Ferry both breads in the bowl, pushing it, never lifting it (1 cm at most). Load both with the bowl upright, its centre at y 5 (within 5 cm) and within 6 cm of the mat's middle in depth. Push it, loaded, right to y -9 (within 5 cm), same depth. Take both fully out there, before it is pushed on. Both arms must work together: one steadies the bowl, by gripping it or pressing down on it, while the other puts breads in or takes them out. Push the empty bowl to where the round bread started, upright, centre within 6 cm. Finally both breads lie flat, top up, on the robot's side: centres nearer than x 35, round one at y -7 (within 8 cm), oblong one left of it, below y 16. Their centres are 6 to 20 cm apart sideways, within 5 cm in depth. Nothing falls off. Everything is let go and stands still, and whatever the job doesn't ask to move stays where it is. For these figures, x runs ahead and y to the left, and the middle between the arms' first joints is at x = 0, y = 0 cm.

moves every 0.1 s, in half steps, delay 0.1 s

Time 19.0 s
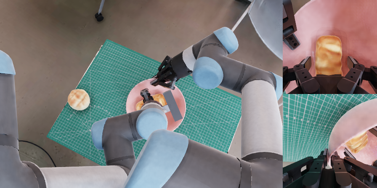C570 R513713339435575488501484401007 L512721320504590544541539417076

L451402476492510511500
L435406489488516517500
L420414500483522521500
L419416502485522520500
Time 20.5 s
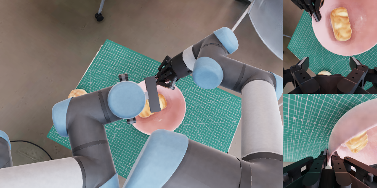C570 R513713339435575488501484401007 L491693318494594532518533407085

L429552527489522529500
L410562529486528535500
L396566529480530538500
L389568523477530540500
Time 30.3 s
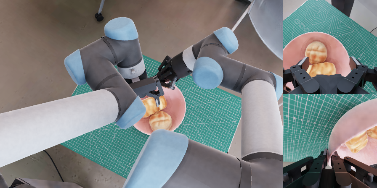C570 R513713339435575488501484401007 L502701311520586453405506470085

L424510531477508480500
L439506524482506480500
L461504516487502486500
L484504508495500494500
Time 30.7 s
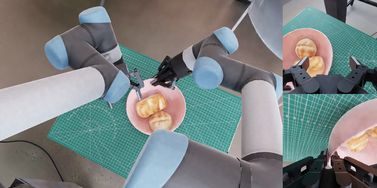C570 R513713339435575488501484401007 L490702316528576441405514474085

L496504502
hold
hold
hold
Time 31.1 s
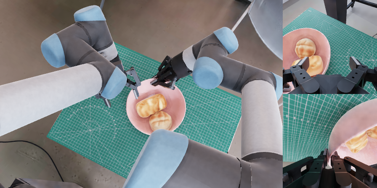C570 R513713339435575488501484401007 L488703317529575440405516473085

R502500499500500500532 L503510492498502501460
R502500499500500500532 L505518487498502501460
R502500499500500500532 L509524481500500500460
R502498499500500500521 L508526479500500500461
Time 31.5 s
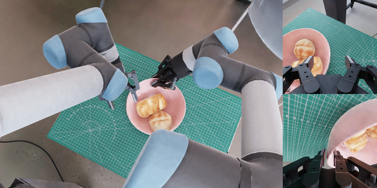C570 R513713339435575487501484401023 L489704315529575440405515474059

R509490500500500500540 L509524481500500500476
R518482500500500500540 L508520483498500501488
R525474502500500500540 L507518486
R521476503502500499538 L506514489
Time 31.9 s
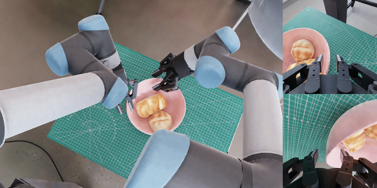C570 R514712339434574487501484401052 L490708312529575440405516474028

R519476498500506496527 L506514489
R521476492498510492516 L505516487
R525474488497512488500 L506518484
R526476485496512486500 L506520484
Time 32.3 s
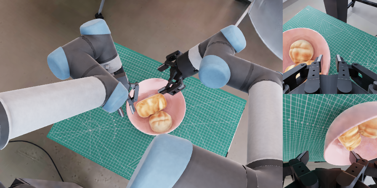C570 R517709338436576488497482402085 L491710311529575440405515473028

R525478482495514485500 L508518483
R523480478495516485500 L507516486
R520482477495516485500 L504512489
R519482475494516483500 L502508495500500500472
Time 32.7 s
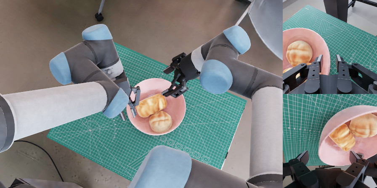C570 R521706334443582491486479403085 L492713308529575440405515473028

R519484475492516484500 L501504497500500500472
R519484474492516484500 L501502497500500500475
R519486474495516485500 L499500498500502500490
R519486474495516485500 L508498494500502500494
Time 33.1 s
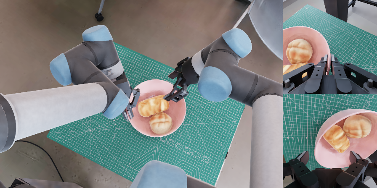C570 R524704329450586491476476406085 L492713308529575440405516473007

R519486474495516485500 L517494490500500500494
R519488474494516483500 L528496485500500500494
R519488474494516483500 L530496484
R519492474495516485500 L531498486
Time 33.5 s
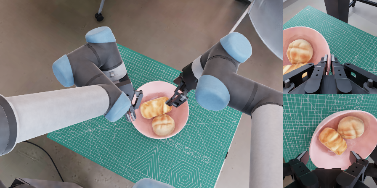C570 R527703324458590492464475410085 L495713306529575440405515474007

R518492472495516485500 L531498486
R518494472495516485500 L531500486
R518494472494516483500 L533500485
R518496472493516486500 L531500486
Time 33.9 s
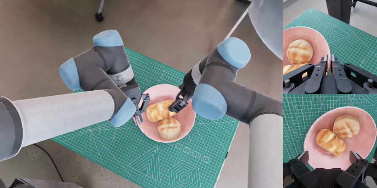C570 R530702319466594492453476415085 L500713304529575440405515474007

R518498472494516483500 L531500486
R517500474495516485500 L531498486
R517500474494516483500 L533498485
R516502473493516486500 L533498485
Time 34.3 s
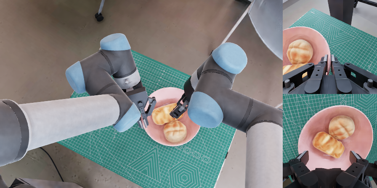C570 R533703314474596491443477421085 L505713301528575440405515474007

R516502473492516484500 L533500485
R516504473495516485500 L533500485
R515504475495514485500 L531500486
R509502482498510490500 L523498492
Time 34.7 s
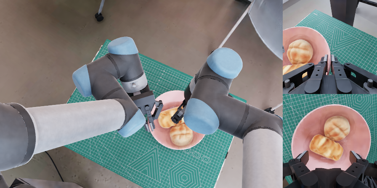C570 R536704308482598488433479428085 L511713298528575440405515474007

R509502487498510490500 L517498494
R508502485498510490500 L515498495
R510502484497510488500 L514500493
R508502485498508490500 L512502497
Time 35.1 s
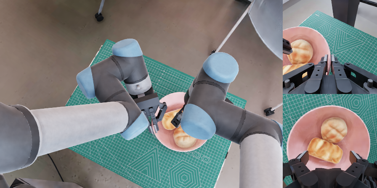C570 R538705305488598486428482433085 L513713297528575440405515474007

R509500487498508492500 L510504498
R507502486498508492500 L508504498
R507500488498508492500 L507504497
R504500494499504494500 L505502497
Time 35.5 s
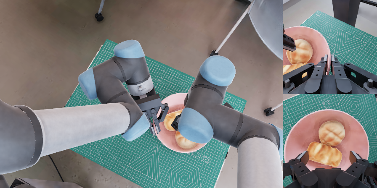C570 R539706302492598485424484437085 L515713296529575440405516474007

R505498496498504496500 L504502498
R505498496498504496500
R506500493497506495500
R506500493499506494500
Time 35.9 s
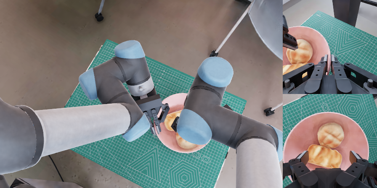C570 R540707301494598483421485440085 L515713296529575440405516474007

R504500494500504496500
R504498494500504496500
R505498496
R504498498
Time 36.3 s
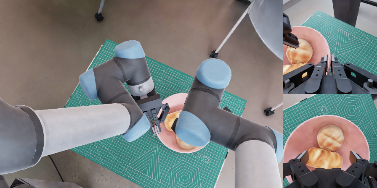C570 R541707299496598482420487442085 L515713296529575440405516474007

R502498499501502497500
R503498496500504496500
R505498496
R503498496498502496500
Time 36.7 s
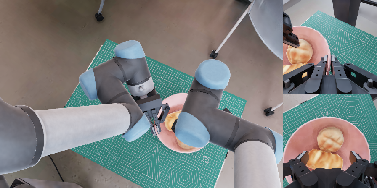C570 R541708299498598482418488444085 L515713296529575440405516474007

R503498496499502498500
R503498496501504497500
R503498496501504497500
R504498498
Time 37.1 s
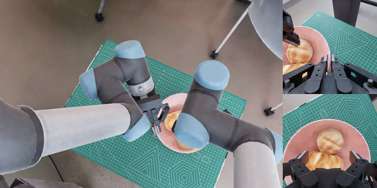C570 R541708298499598481417488445085 L515713296529575440405516474007

R504498498498502496500
R504498498
R503498496500504496500
hold
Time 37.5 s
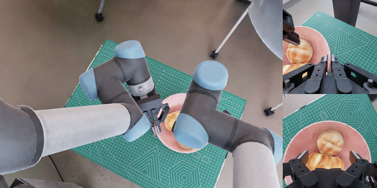C570 R542708297500598480416489446085 L515713296529575440405516474007

hold
hold
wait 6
R502508495
R501516488
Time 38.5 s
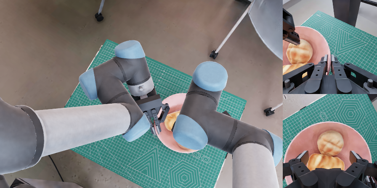C570 R542708297501598481416491447085 L515713296529575440405516474007

R502524486499500503500
R500528487
R502532490
R500534491
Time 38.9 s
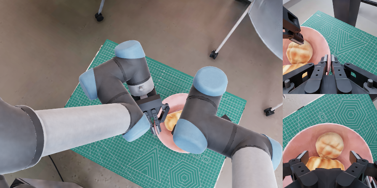C570 R542712295500598481416490447085 L515713296529575440405516474007

R502534490
R502534490
R502536490
R500536491
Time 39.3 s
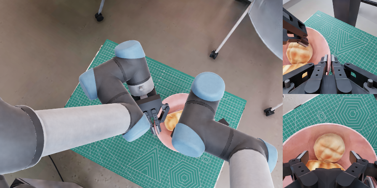C570 R542716294500598481416490447085 L515713296529575440405516474007

R501536488
R502534490
R502530490
R501526493
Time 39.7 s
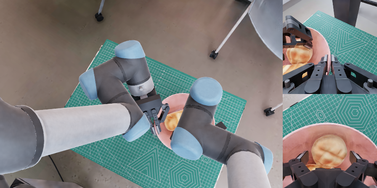C570 R542722293500598481416490447085 L515713296529575440405516474007

R501520493
R501518493
R502510495498500501460
R502506495498500501460
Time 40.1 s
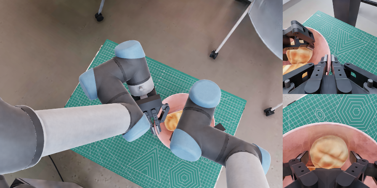C570 R542724292500598481416490447084 L515713296529575440405516474007

R503500496498500501460
R501500497498500501460
R501480502498500501460
R503462505498500501460
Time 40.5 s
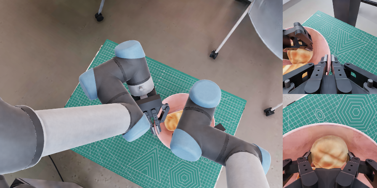C570 R542723292500598480416489447064 L515713296529575440405516474007

R500424509508494507460
R495400509518488514490
R485388483528480518490
R478398453531480519490
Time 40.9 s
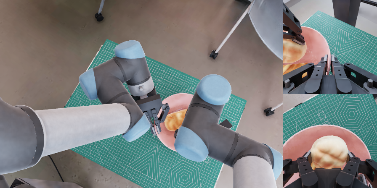C570 R541707293494599489420489441064 L515713296529575440405516474007

R470414421532478520490
R466424414533478522490
R463432407530478521490
R464434409530480521490
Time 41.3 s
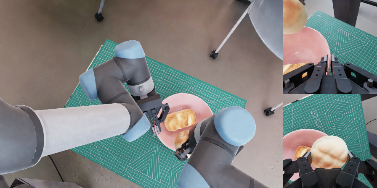C570 R536694280483598506429492430064 L515713296529575440405516474007

R471446425524484518490
R478460444519488513490
R490482474510494507490
R497494488
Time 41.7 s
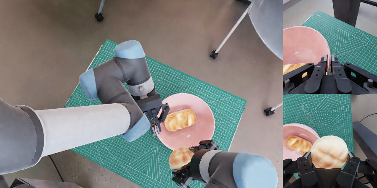C570 R531684268473595518437497422064 L515713296529575440405516474007

hold
hold
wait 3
R502514499
R505546497501498502490
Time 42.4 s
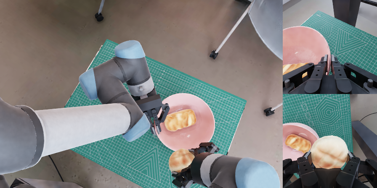C570 R531684267472594519437497422064 L515713296529575440405516474007

R508588494504496503490
R506622484506494504490
R496634473507496506490
R485628463507496506490
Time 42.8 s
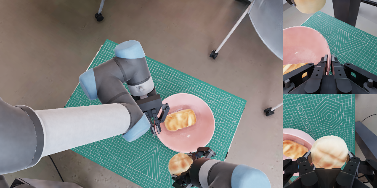C570 R532700266470593520439498420064 L515713296529575440405516474007

R477610460507496506490
R474582464506496504490
R480550476505496502490
R490522489
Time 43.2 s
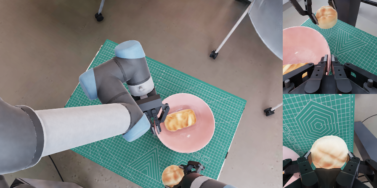C570 R527720258466591524442500419064 L515713296529575440405516474007

R498506496
hold
hold
hold
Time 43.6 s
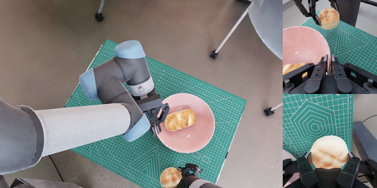C570 R527720258466591524442500418064 L515713296529575440405516474007

hold
R501508502
R501518502
R500526500
R499526498
R499526498
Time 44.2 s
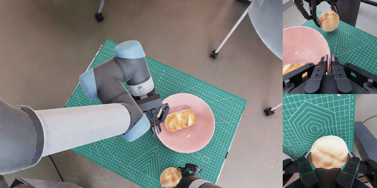C570 R527724258467591524442500418064 L515713296529575440405516474007

R500524500
R498522501
R498518501
R498512501501500502521
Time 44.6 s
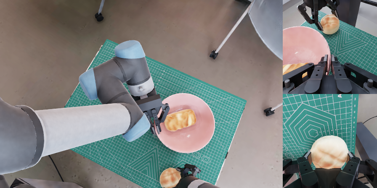C570 R527728258467591524442500419064 L515713296529575440405516474007

R500508500501500502521
R500504500500500500521
R500504500500500500516
R505484496
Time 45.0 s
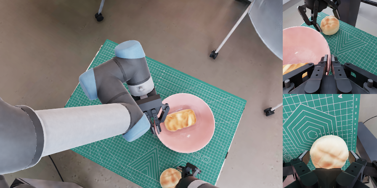C570 R527729258466591524442500419083 L515713296529575440405516474007

R511466490
R525428484501498497500
R536406479501494497500
R544386495506484495500
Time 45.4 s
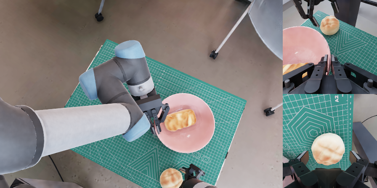C570 R529721256466591524443500418085 L515713296529575440405516474007

R542384514511476495500
R533392546514470493500
R525402568514470493500
R515430566511476495491
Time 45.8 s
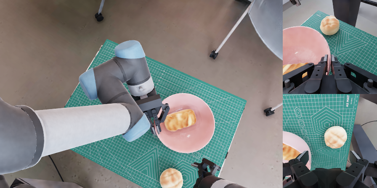C570 R536701259465590525455507411085 L515713296529575440405516474007

R510448550507484497491
R503476525504492498491
R501488513
hold
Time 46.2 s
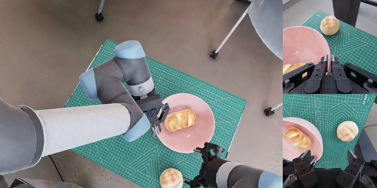C570 R538693267464590525464512407076 L515713296529575440405516474007

hold
hold
R502500510500494500500
R512502534505480497500
R524508570511462495500
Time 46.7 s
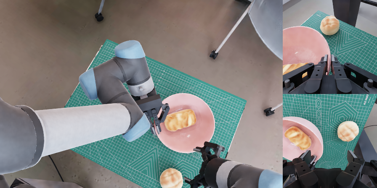C570 R539693269463590524468512406076 L515713296529575440405516474007

R532520602516444492500
R532538624518434492500
R523556633520430491500
R512568629521436492500
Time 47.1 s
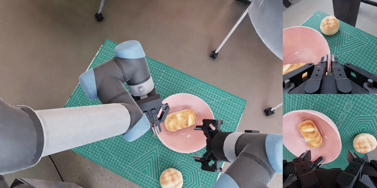C570 R544698286460589520500522403076 L515713296529575440405516474007

R502566607517446494500
R497550570512464497500
R497524532504484500500
R499506507
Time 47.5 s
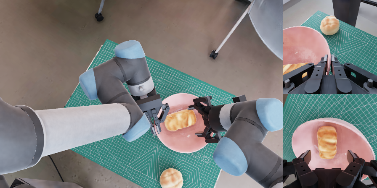C570 R544708304457589516530531410076 L515713296529575440405516474007

hold
hold
hold
R495508504
R493518508502500499500
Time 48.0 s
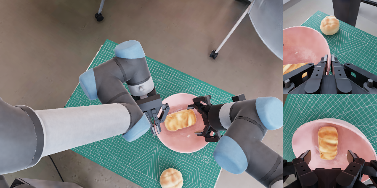C570 R544709304457589516530531410076 L515713296529575440405516474007

R489528510
R486530507503502501500
R483530506
R483530506504502503500
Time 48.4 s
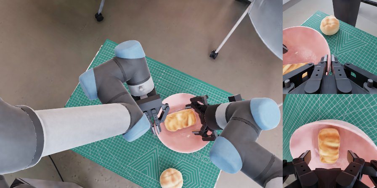C570 R543713306457588518530532410076 L515713296529575440405516474007

R483530506
R483532506503502501500
R482532504
R482532504503502501500
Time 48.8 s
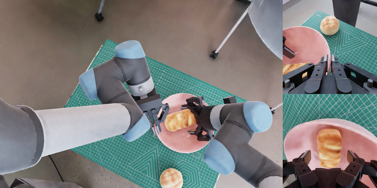C570 R540719307457588520528534410076 L515713296529575440405516474007

R482530504
R483530506
R485526505
R484524503
